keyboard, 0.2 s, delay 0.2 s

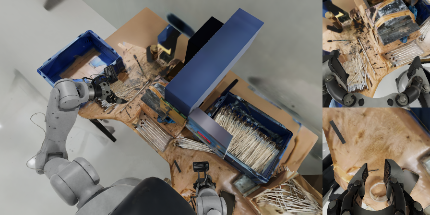R 198 1091 29, 7 90 43, 99 -10 4, 30. L -179 911 417, 75 57 34, 41 1 -91, 121. Camera 1205, 0 94 34, 100 0 0

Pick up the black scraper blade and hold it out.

R> a22 f13 w10 k4 q5 x1
